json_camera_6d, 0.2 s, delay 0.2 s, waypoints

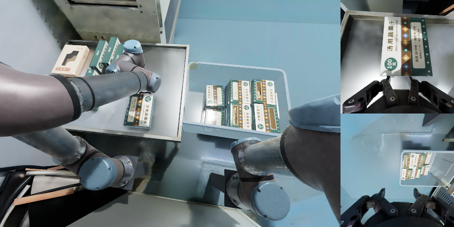R 749 -55 437, 14 -16 98, -98 -13 12, 88. L -154 -123 844, 3 53 85, -100 -6 7, 56. Camera 766, -6 -35 -94
{"right": {"position": [0.749, -0.055, 0.437], "rotation": [-0.103, 0.979, 0.175, -0.985, -0.125, 0.122], "gripper": 0.088}, "left": {"position": [-0.154, -0.123, 0.844], "rotation": [-0.087, 0.849, -0.521, -0.996, -0.059, 0.070], "gripper": 0.056}}

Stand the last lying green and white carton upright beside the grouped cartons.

{"right": {"position": [0.749, -0.055, 0.437], "rotation": [-0.103, 0.979, 0.175, -0.985, -0.126, 0.122], "gripper": 0.088}, "left": {"position": [-0.152, -0.086, 0.829], "rotation": [-0.134, 0.838, -0.529, -0.991, -0.103, 0.089], "gripper": 0.056}}
